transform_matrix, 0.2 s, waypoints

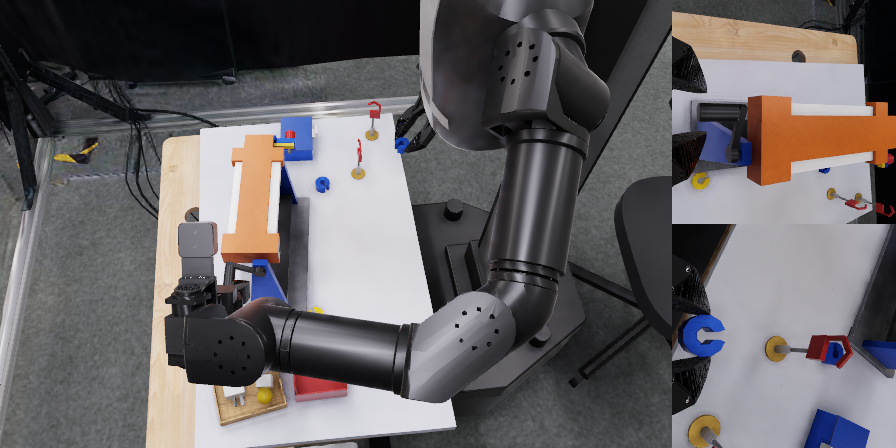R 61 -196 61, 59 27 -76, 42 -91 0, 34. L 450 253 288, -6 -64 -77, -99 10 0, 31. Camera 312 724 1192, -5 -53 -85, -99 10 0
right matrix: 0.688 0.416 0.595 0.061 0.314 -0.909 0.274 -0.196 0.655 -0.002 -0.756 0.061; gripper: 0.034
left matrix: -0.081 -0.995 -0.064 0.450 -0.762 0.104 -0.639 0.253 0.642 -0.003 -0.767 0.288; gripper: 0.031

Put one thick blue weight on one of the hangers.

right matrix: 0.748 0.017 0.663 0.077 0.015 -1.000 0.008 -0.277 0.663 0.004 -0.748 0.056; gripper: 0.022
left matrix: -0.074 -0.995 -0.066 0.449 -0.762 0.099 -0.640 0.254 0.644 0.003 -0.765 0.287; gripper: 0.032
